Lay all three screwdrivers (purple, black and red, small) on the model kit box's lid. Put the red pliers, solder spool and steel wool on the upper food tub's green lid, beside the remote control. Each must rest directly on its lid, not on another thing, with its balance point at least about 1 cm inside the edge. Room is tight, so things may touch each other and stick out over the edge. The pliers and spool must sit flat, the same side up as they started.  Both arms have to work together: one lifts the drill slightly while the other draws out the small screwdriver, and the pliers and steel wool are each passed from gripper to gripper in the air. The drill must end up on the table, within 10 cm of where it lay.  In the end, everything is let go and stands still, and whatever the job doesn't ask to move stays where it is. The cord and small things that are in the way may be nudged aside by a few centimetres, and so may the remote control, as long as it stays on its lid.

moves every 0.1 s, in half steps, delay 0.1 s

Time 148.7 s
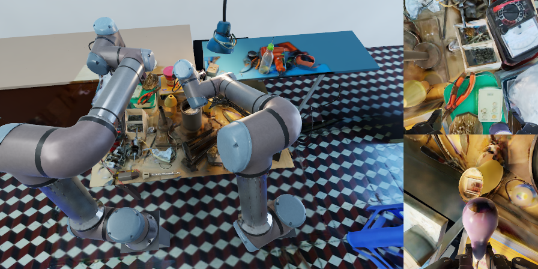C560 R489704452513580558418542460020 L414686434502599513402500518087

R488504543
R492502545
R494502546
R498502548
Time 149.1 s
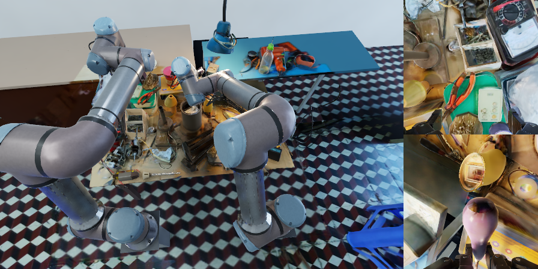C560 R488704458514580559418543462020 L414686434502599513402500518087

R499502551
R499502551
R499502553
R499500551
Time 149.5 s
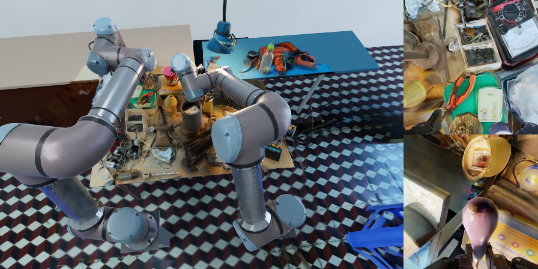C560 R487704463515580559418543462020 L414686434502599513402500518087

R500506549
R500512547
R500516545
R501522539
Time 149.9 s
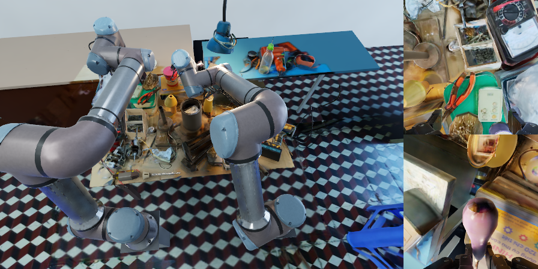C560 R487705469515580559418543462020 L414686434502599513402500518087

R502526533
R501528527
R502524521
R502524514
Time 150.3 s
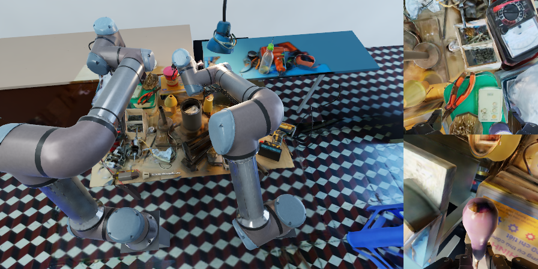C560 R487707473515580558418543462020 L414686434502599513402500518087

R502524511
R501524508
R501524506
R501524506
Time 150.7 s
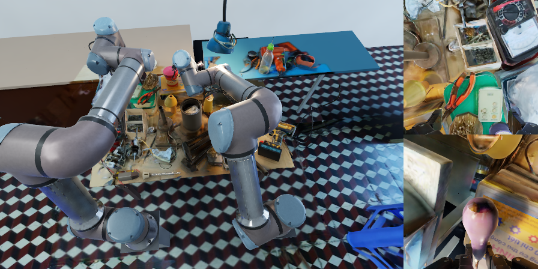C560 R487710474515580559418543462020 L414686434502599513402500518087

R501524504
R501522504
R501520504
R502520502
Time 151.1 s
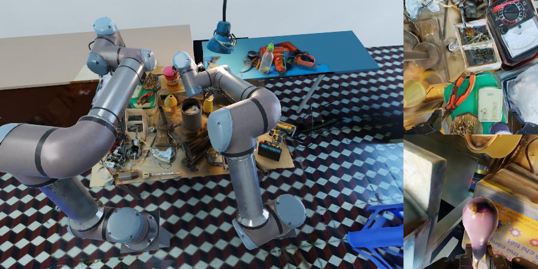C560 R487712474515580559418543462020 L414686434502599513402500518087

R502518502
R502516502
R502516502
R502514502
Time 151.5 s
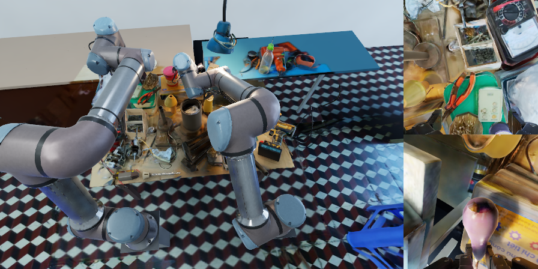C560 R487714475515580559418543462020 L414686434502599513402500518087

R502514502
R502514502
R502514502
R502514502
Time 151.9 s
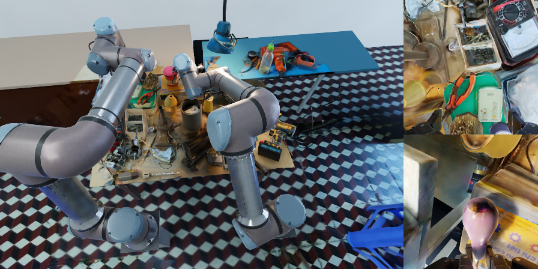C560 R487714475515580559418543462020 L414686434502599513402500518087

R502514502
R502514502
R502514502
R502514502
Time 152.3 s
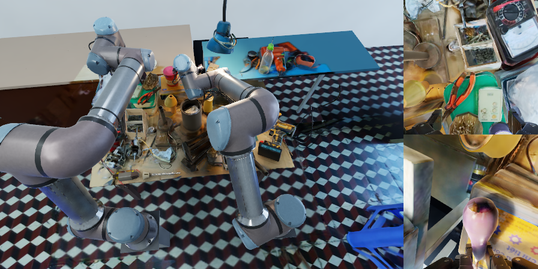C560 R487716475515580559418543462020 L414686434502599513402500518087

R502512502
R502510502
R502508502
R502506500
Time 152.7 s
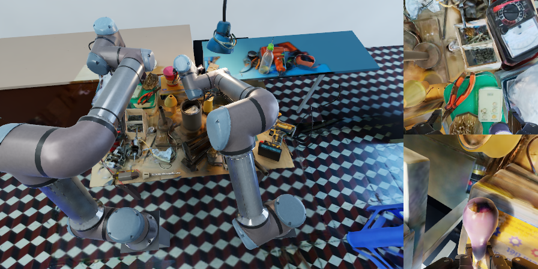C560 R487716475515580559418543462020 L414686434502599513402500518087

R502506500
hold
hold
hold
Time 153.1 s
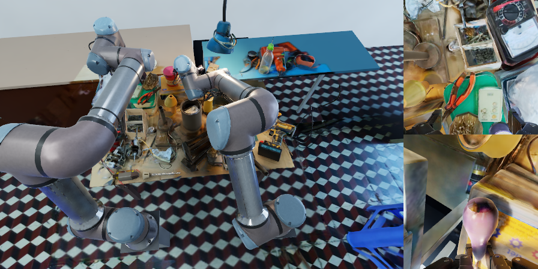C560 R488717475515580559418543462020 L414686434502599513402500518087

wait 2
R500500500500500498514
R500500500500500498511
R500498500502500498511
R500498500502500498511
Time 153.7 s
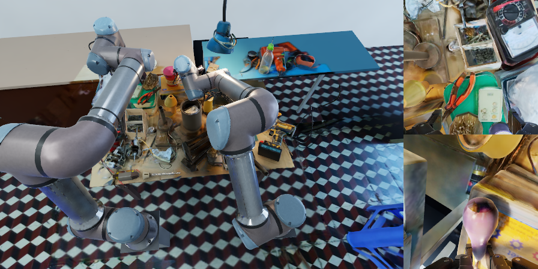C560 R488717475515580559418543462023 L414686434502599513402500518087

R498500500500500500505
R500500500
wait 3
R497454481
R492410462500498502500
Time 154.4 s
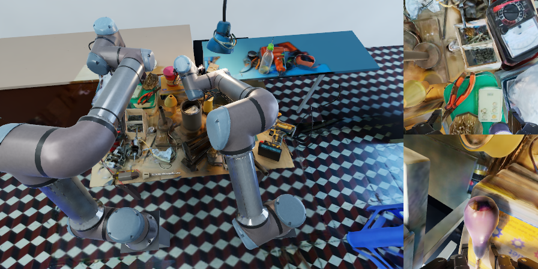C560 R488717476515579559418544463031 L414686434502599513402500518087

R493378426497488506500
R492358395496480510500
R494390408497482508500
R497400400496478510500
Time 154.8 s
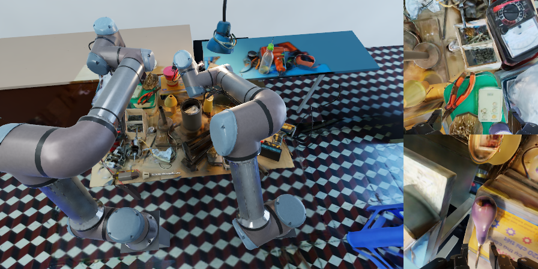C560 R487705469512580559419542459031 L414686434502599513402500518087

R500410398496476510500
R504428409496478510500
R508444422497480508500
R509458435497484506500
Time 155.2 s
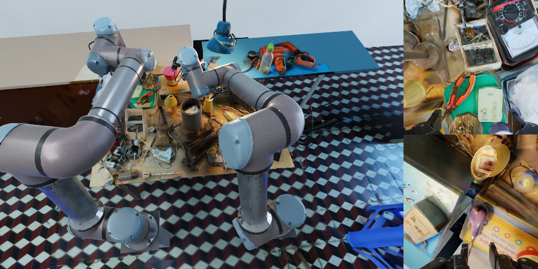C560 R487694457503581558422538451031 L414686434502599513402500518087

R509470449497486506500
R514480454497488506500
R518486456497488506500
R520490457497488506500
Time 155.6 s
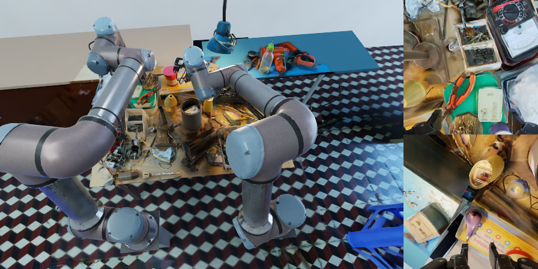C560 R489691450498582557424535446031 L414686434502599513402500518087

R516492464499490504500
R520498467499490504500
R524502470499490504500
R526506468499488504500
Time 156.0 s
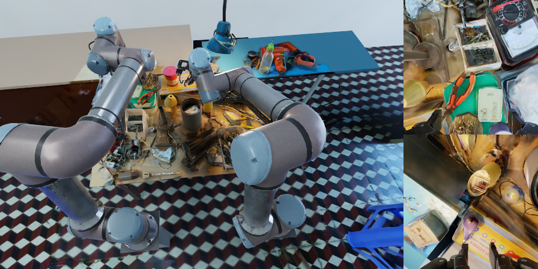C560 R490690446494583556426534442031 L414686434502599513402500518087

R528508468497488506500
R530512469497488506500
R532516471497490506500
R533520473499490504500
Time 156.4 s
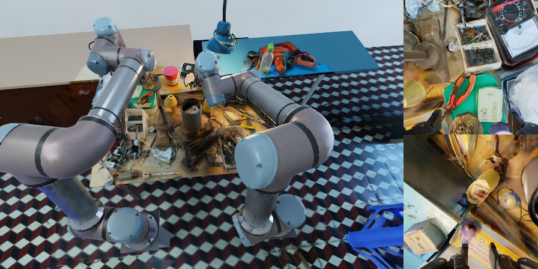C560 R494692442489583555428531438031 L414686434502599513402500518087

R533522475499490504500
R533522475499490504500
R533522475499490504500
R533522475499490504500
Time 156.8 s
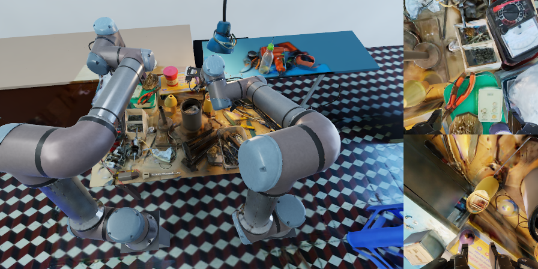C560 R498695439485583553430530435031 L414686434502599513402500518087

R535524476499490504500
R528518481499492504500
R528518481499492504500
R528520481499492504500
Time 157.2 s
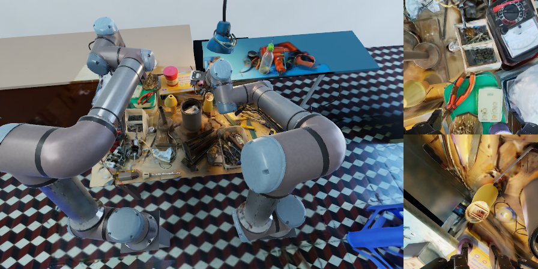C560 R502698436482583552432528432031 L414686434502599513402500518087

R530522481497492504500
R532522479497492504500
R532524477497492504500
R532524477499492504500
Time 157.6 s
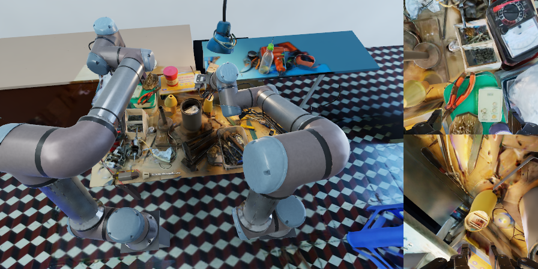C560 R506701434479584551434526429031 L414686434502599513402500518087

R532524477499490504500
R532524477499490504500
R528520481499492504500
R527520482499492504500
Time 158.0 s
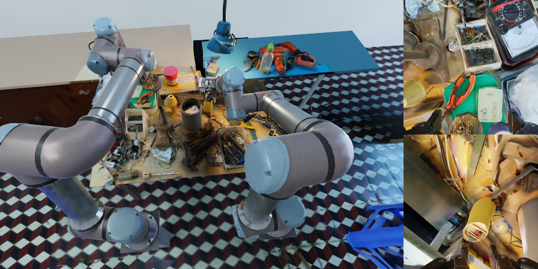C560 R509704431476584549437525427031 L414686434502599513402500518087

R529520483499492504500
R530522481499492504500
R532522479499492504500
R534524480497490504500
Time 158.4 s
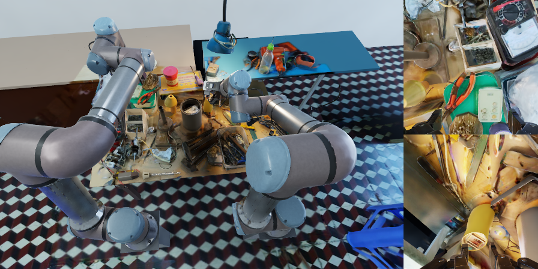C560 R513707429473583548439523424031 L414686434502599513402500518087

R534524480497490504500
R534524480497490504500
R534524480497490504500
R527520482499492504500
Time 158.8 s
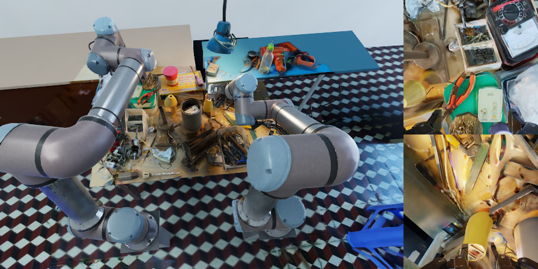C560 R517710427470584546441522422031 L414686434502599513402500518087

R529520485499492504500
R531522487499492504500
R534522490499492504500
R536524490499490504500
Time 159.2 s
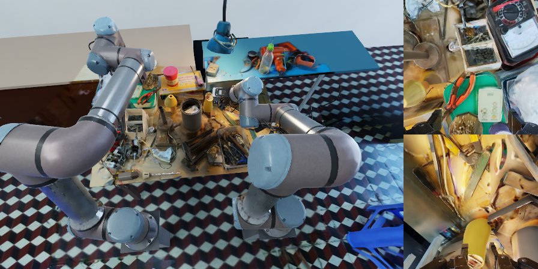C560 R521713425467583544444520420031 L414686434502599513402500518087

R536524492499490504500
R538524494497490504500
R537524498497490504500
R538526501497490506500
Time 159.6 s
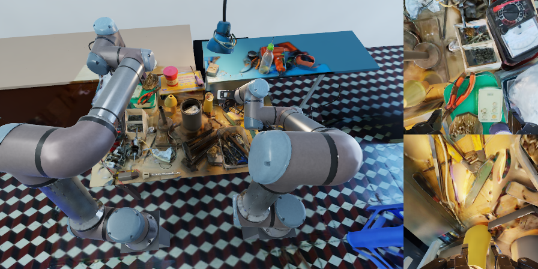C560 R525716424464583542447519417031 L414686434502599513402500518087

R538526503497488506500
R536524504497490504500
R535522506497490504500
R535522510497490504500
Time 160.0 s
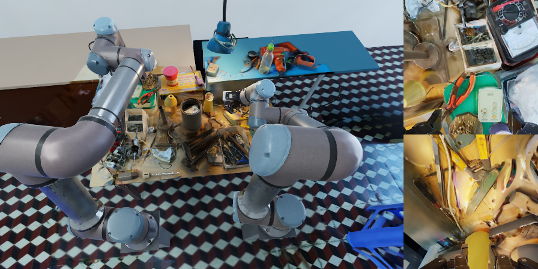C560 R530719424460583540450517415031 L414686434502599513402500518087

R536522514497490504500
R538522517497490506500
R539520521499490506500
R530514515499492504500
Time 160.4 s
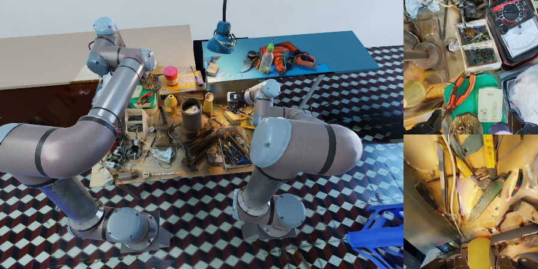C560 R534722425457583537454515413031 L414686434502599513402500518087

R529514519499492504500
R529512521499492504500
R530514526499492504500
R534514528497492504500
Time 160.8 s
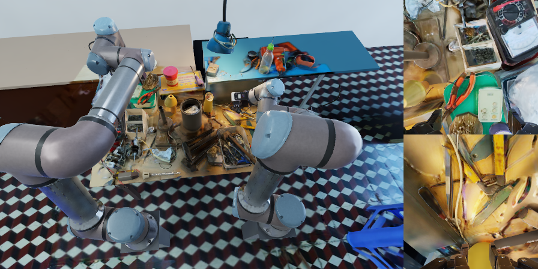C560 R538724427455582535457514411031 L414686434502599513402500518087

R533516530497490504500
R535516531497490504500
R535516531497490504500
R535516531499490504500
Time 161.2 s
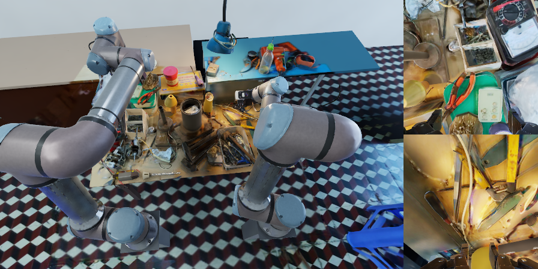C560 R542726431452582532460513409031 L414686434502599513402500518087

R528512525499492504500
R528512525499492504500
R530512526499492504500
R532514528497492504500
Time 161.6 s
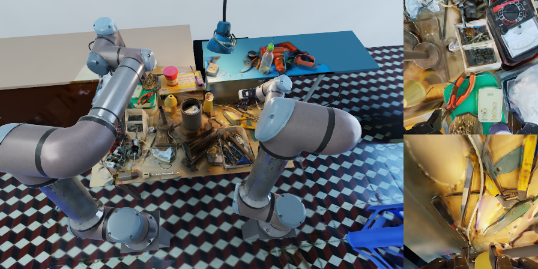C560 R545728434450581530463511408031 L414686434502599513402500518087

R533514530497492504500
R533516530497492504500
R533514530499492504500
R532514528499492504500
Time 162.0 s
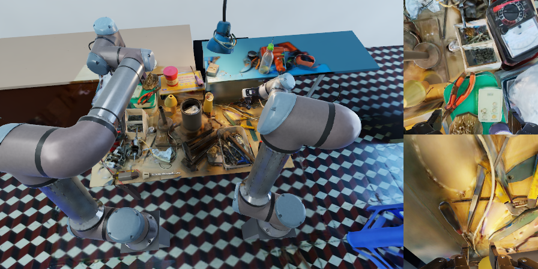C560 R549730437447580528466510406031 L414686434502599513402500518087

R530512528500492502500
R528512525500492502500
R523510520500494502500
R521508518500494502500
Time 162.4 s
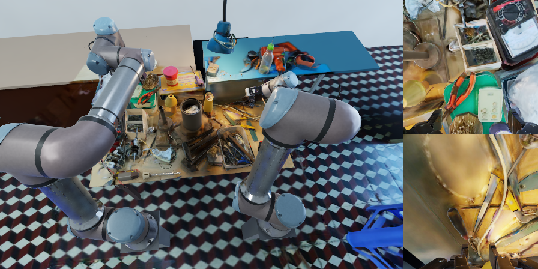C560 R553732440445580526469509405031 L414686434502599513402500518087

R519506518
R517506517498496502500
R516506515
R516506515498496502500
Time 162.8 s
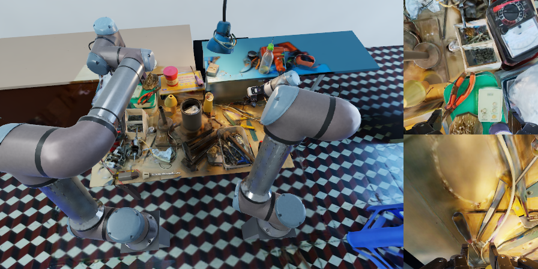C560 R555733442444580524471509405031 L414686434502599513402500518087

R514504513
R512504512500496502500
R512504512
R510502510
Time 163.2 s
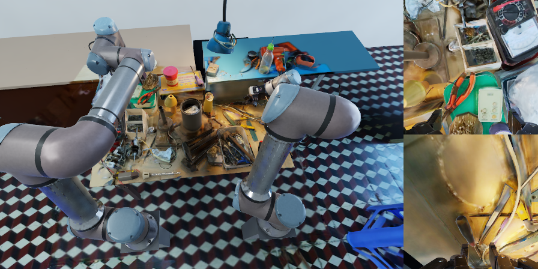C560 R557734443444579523472508404031 L414686434502599513402500518087

R510502510500496502500
R508502510
R509502508
R507502507
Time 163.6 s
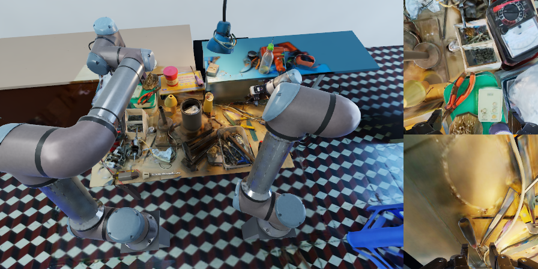C560 R558735444443579522474507404031 L414686434502599513402500518087

R507502507
R507500507
R507500507
R507500507500498500500
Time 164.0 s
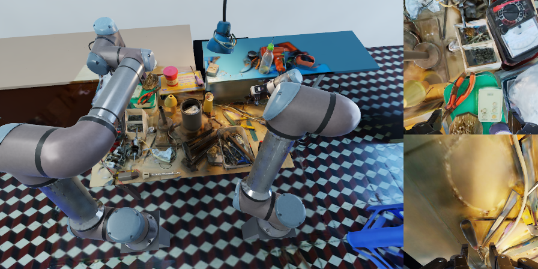C560 R559735445442579521474507404031 L414686434502599513402500518087

R507500507
R505500507
R505500507
R505502507
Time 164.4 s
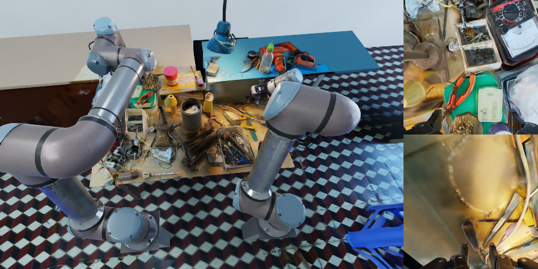C560 R559735446442579521475507403031 L414686434502599513402500518087

R505500505500498500500
R505500505
R504500503
hold
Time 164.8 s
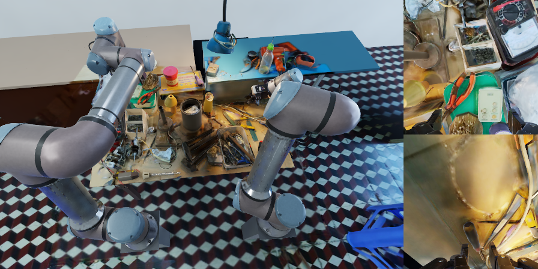C560 R560736446442579521475507403031 L414686434502599513402500518087

hold
hold
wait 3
R495508507497500504507
R488516510497500506507
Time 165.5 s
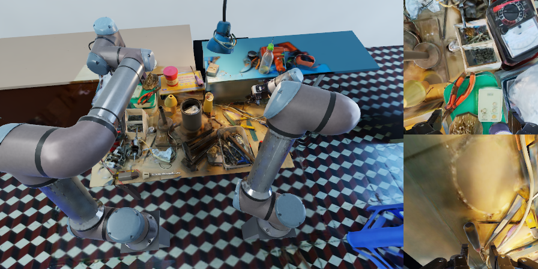C560 R560736446442579520476507403031 L414686434502599513402500518087

R481526515494502509507
R477530516494502511507
R475534516494502511500
R475532516494502511500
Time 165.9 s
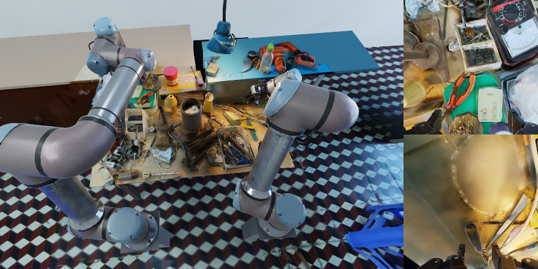C560 R559738448440577519475505403038 L414686434502599513402500518087

R477530516494502509500
R479528515494500509500
R482522511497500506500
R482520509
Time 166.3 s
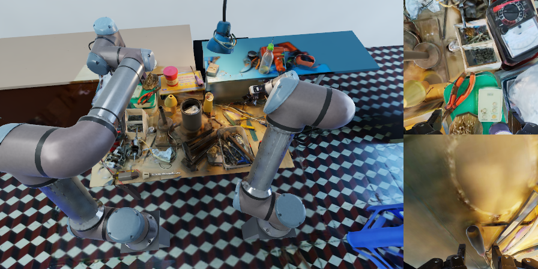C560 R556742450437575518474501403038 L414686434502599513402500518087

R483518507
R483518505
R485516505
R485516503
